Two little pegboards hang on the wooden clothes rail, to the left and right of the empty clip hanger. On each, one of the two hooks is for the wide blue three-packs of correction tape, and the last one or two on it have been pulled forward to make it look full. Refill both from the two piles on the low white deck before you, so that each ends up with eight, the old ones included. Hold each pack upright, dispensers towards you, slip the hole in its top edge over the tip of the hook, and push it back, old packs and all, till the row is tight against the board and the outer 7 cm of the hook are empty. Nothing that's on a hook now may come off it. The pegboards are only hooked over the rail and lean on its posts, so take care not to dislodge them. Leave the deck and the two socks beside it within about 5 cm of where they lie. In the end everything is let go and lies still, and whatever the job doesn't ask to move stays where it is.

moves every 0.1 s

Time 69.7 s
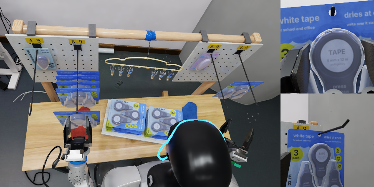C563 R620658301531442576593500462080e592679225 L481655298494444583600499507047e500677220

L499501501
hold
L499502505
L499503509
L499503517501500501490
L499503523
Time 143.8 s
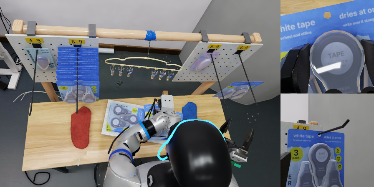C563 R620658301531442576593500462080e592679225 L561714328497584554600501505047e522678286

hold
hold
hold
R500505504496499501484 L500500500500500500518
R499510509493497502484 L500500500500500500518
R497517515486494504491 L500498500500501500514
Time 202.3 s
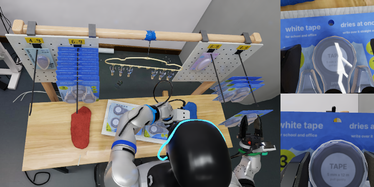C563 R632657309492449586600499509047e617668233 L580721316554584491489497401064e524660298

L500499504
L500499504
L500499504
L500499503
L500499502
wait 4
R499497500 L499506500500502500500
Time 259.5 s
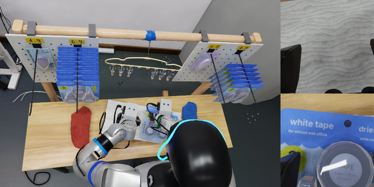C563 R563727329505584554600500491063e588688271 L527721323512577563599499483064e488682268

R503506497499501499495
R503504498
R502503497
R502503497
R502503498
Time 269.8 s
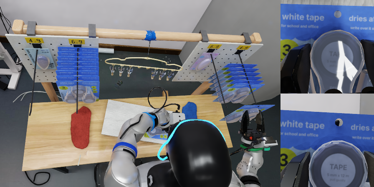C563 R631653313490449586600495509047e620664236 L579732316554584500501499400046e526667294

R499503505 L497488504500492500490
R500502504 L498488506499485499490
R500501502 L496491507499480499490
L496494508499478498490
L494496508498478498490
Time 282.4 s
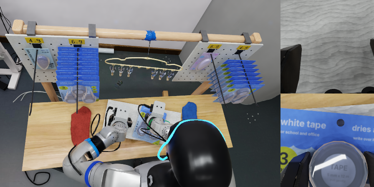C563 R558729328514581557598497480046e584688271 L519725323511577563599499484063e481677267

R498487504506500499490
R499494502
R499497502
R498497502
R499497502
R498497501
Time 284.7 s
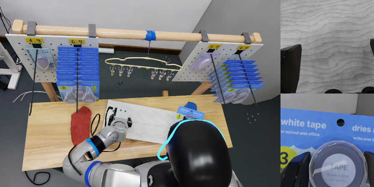C563 R592702319506535594599507491046e616673239 L519725323511577563599499484063e481677267

R537472489521496496490
R544467485523496495490
R543464484524495494490
R541461484524496494490
R541460484523497494490
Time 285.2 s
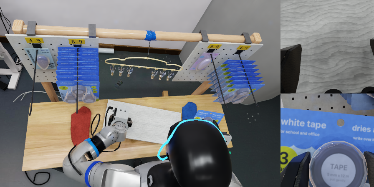C563 R606689313499504600600506501046e617665230 L519725323511577563599499484063e481677267

R542458484523498494490
R542458483522499494490
R540458484522499493490e499499498
R539458484521500493490e500501501
R535461486519501493490
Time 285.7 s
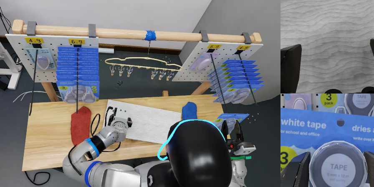C563 R621670308492467594600500508046e616664229 L519725323511577563599499484063e481677267

R532463487517501493490
R527469491514501494490
R524473494512501495490
R518480499508501496490
R516484502505502496490
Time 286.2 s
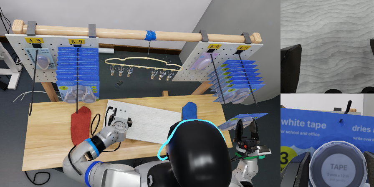C563 R628659306488450585599494510046e618666233 L519725323511577563599499484063e481677267

R511491504502503497490
R509495505500503498490
R507498503499503498490
R507499503499502497490
R506499503499502497490
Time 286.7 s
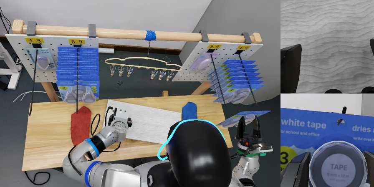C563 R629658308489448584599494509046e619666234 L519725323511577563599499484063e481677267

R506499501499502498490
R506499500498502498490
R506499499499502498490
R506498499499502498490
R506498499499502498490
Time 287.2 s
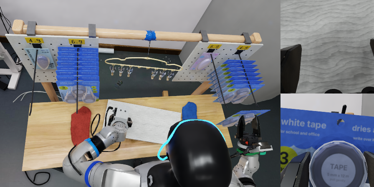C563 R629658309489448585599494509046e619666235 L519725323511577563599499484063e481677267

R505498499
R504499499
R502500499
hold
hold
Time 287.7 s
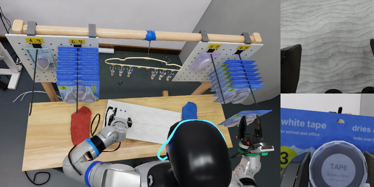C563 R631657309489449585599492508046e619665235 L519725323511577563599499484063e481677267

hold
R501496500
R501493501
R500489502
R499488502
R499490502
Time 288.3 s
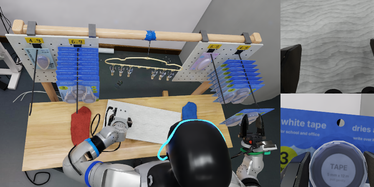C563 R631655309489450586599491508046e620663234 L519725323511577563599499484063e481677267

R500493502
R500496502
R500498503
R499499504
R499499504
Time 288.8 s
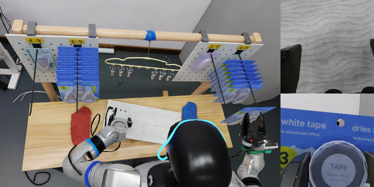C563 R631653310490449585599492507046e621663235 L519725323511577563599499484063e481677267

R499500505
R499500505
R498501506
R498503507
R499503506
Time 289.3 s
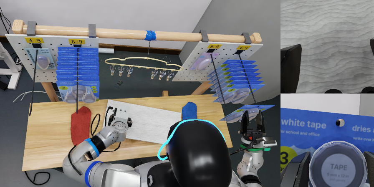C563 R631654313489449585599492507046e621663236 L519725323511577563599499484063e481677267

R499503505
R499502503
R499501502
hold
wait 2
R499502505
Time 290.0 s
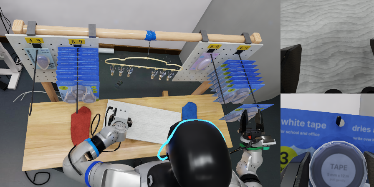C563 R631654314490449585599492507046e621664238 L519725323511577563599499484063e481677267

R498503509
R497503516
R497502521501500500490
R498502526
R498502526
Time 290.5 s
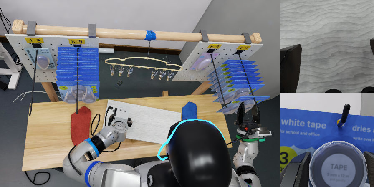C563 R630654322490447584599493507046e622667244 L519725323511577563599499484063e481677267

R499502520500500499490
R498503516
R499502514
R498502513
R499501511
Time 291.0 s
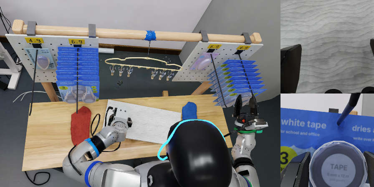C563 R629655329489447584599492507046e622669251 L519725323511577563599499484063e481677267

R498500510501499500490
R498500508
R498500508
R497500508
R497501508
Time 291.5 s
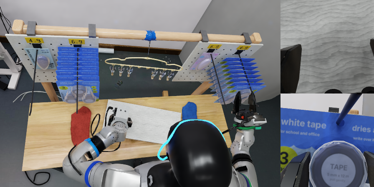C563 R629655332489446584599491507046e621670254 L519725323511577563599499484063e481677267

R498501505
R498500503
R498500502
R498499502
R498499502
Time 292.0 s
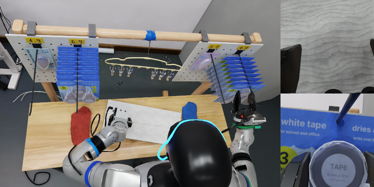C563 R629655333489447584599491508046e621670255 L519725323511577563599499484063e481677267

R498499501
hold
hold
R499499503
R498500505
R499500506
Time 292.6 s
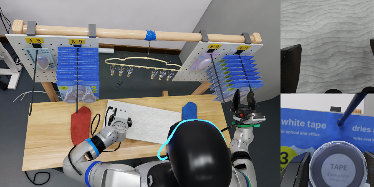C563 R628655334489446584599492508046e621671256 L519725323511577563599499484063e481677267

R500501507
R500501507
R500502507
R500502507
R500502508
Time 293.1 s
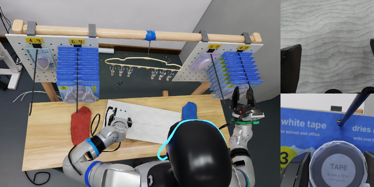C563 R628654337489446583599492508046e621671258 L519725323511577563599499484063e481677267

R500502508
R500500500500500500490
R500500500
R500499499
hold
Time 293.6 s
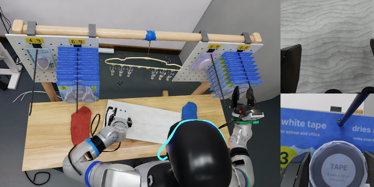C563 R628654337489445583599491508046e620672259 L519725323511577563599499484063e481677267

hold
R500500500500500500519
R500500500500500500519
R500500500500500500514
hold
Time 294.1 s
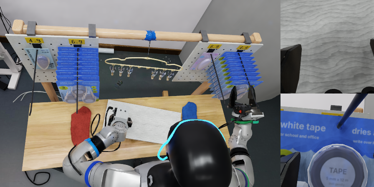C563 R628655337489446583599492508064e620672259 L519725323511577563599499484063e481677267

hold
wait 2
R501501493
R501502487
R502506474501500500516
R503508465501500500516
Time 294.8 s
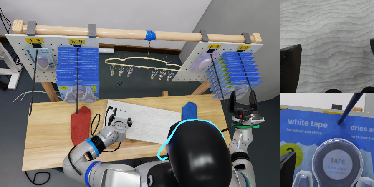C563 R628657331488447584599491509075e621671254 L519725323511577563599499484063e481677267

R503505472501501500509
R503504471
R503506469
R505508465
R503504477
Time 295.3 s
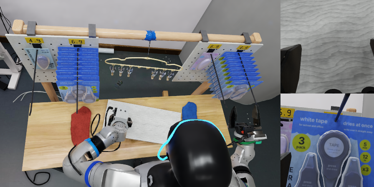C563 R629660318488446583599490508079e619671244 L519725323511577563599499484063e481677267

R503503481
R503504482
R503506481
R503504484
R503504487
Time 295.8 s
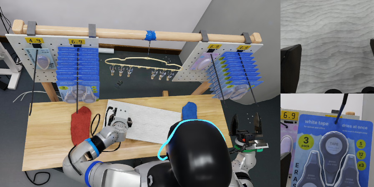C563 R630661312487445582599490509079e618671240 L519725323511577563599499484063e481677267

R503504490
R503504491
R503504490
R503505489
R503505489
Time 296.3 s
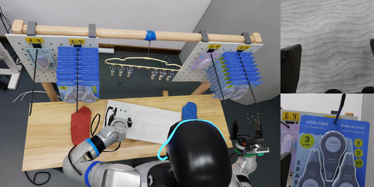C563 R630662308487445582599490509079e617671238 L519725323511577563599499484063e481677267

R502504492
R502503495
R502503497
R502503497
R503503497
R503503497
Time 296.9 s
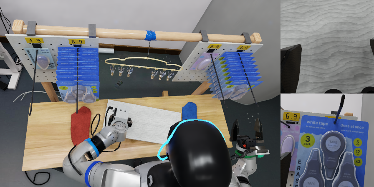C563 R630662307487445582599490509079e617671237 L519725323511577563599499484063e481677267

R502502498
R501502499
hold
hold
hold
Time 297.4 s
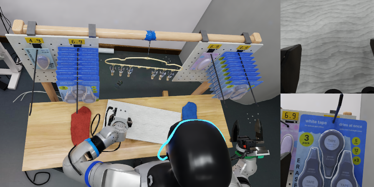C563 R631662306488445583599491508079e617671237 L519725323511577563599499484063e481677267

hold
hold
hold
hold
hold
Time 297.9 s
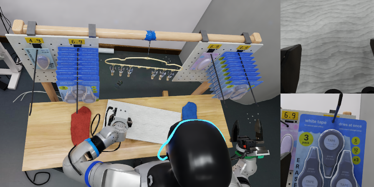C563 R631662307488445583599491508079e617671237 L519725323511577563599499484063e481677267

hold
hold
hold
hold
hold
